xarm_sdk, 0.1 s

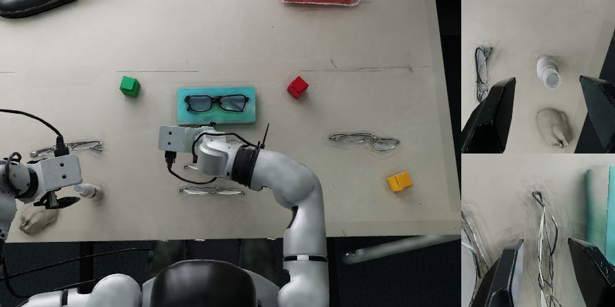R 309 42 21, 22 18 -96, 98 -7 21, 36. L 196 269 140, 9 -33 -94, -96 -28 0, 53. Camera 128 -21 861, 18 -1 -98, 3 -100 1
right.set_servo_cartesian([309.1, 42.2, 20.9, 167.6, -11.1, 88.6])
right.set_gripper_position(371)
left.set_servo_cartesian([195.9, 268.9, 139.7, 179.8, -20.1, -73.7])
left.set_gripper_position(548)

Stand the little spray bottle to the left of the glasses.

right.set_servo_cartesian([308.6, 42.6, 23.0, 167.6, -11.1, 88.7])
right.set_gripper_position(378)
left.set_servo_cartesian([195.9, 269.1, 139.9, 179.9, -20.1, -73.6])
left.set_gripper_position(551)
